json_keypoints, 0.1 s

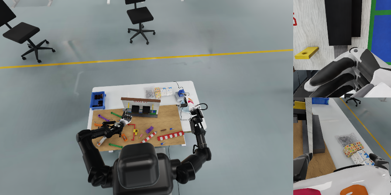R 557 -317 291, 45 76 -48, 89 -36 26, 100, tips -27 87 190, -29 199 197, -32 130 140, -50 131 137, -69 135 136. L 503 149 191, 99 -10 6, 7 3 -100, 20, tips 24 126 189, 26 168 194, 33 132 138, 50 134 137, 68 137 134. Camera 8 -25 1314, 49 -1 -87, -2 -100 0
{"right": {"points": [503.0, -407.6, 348.6, 503.1, -295.2, 275.4, 610.3, -338.8, 306.9], "thumb": [-27.2, 87.2, 189.7], "index": [-28.5, 199.1, 196.9], "middle": [-32.5, 129.8, 140.0], "ring": [-50.0, 130.8, 137.4], "little": [-69.3, 135.4, 136.0]}, "left": {"points": [383.5, 161.5, 183.9, 503.9, 149.9, 171.4, 501.3, 148.7, 211.3], "thumb": [24.5, 125.8, 189.0], "index": [25.7, 167.6, 193.8], "middle": [32.8, 132.1, 138.5], "ring": [49.8, 134.0, 136.9], "little": [68.3, 136.7, 134.5]}}

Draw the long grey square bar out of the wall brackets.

{"left": {"points": [384.8, 169.7, 183.7, 504.7, 158.7, 181.4, 503.3, 158.0, 201.3], "thumb": [24.5, 125.7, 189.0]}}
